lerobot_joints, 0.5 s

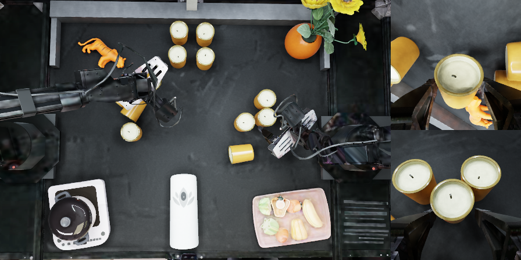R joints 8 -13 72 95 -32 -48, 78 -226 33, 46 47 -75, 70 -71 -2, 54. L joints 19 11 25 22 45 52, 188 117 60, 32 -8 -94, -66 70 -28, 48. Camera -9 6 856, 7 -3 -100, 0 -100 3
{"right_j1.pos": 8.1, "right_j2.pos": -13.3, "right_j3.pos": 72.4, "right_j4.pos": 95.4, "right_j5.pos": -31.8, "right_j6.pos": -48.0, "right_grip.pos": 98, "left_j1.pos": 19.3, "left_j2.pos": 11.2, "left_j3.pos": 25.0, "left_j4.pos": 22.5, "left_j5.pos": 44.9, "left_j6.pos": 51.5, "left_grip.pos": 87}

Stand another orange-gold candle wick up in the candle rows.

{"right_j1.pos": 6.5, "right_j2.pos": -10.8, "right_j3.pos": 71.9, "right_j4.pos": 92.5, "right_j5.pos": -31.9, "right_j6.pos": -46.3, "right_grip.pos": 26, "left_j1.pos": 22.1, "left_j2.pos": 5.1, "left_j3.pos": 33.1, "left_j4.pos": 20.7, "left_j5.pos": 25.3, "left_j6.pos": 37.4, "left_grip.pos": 9}
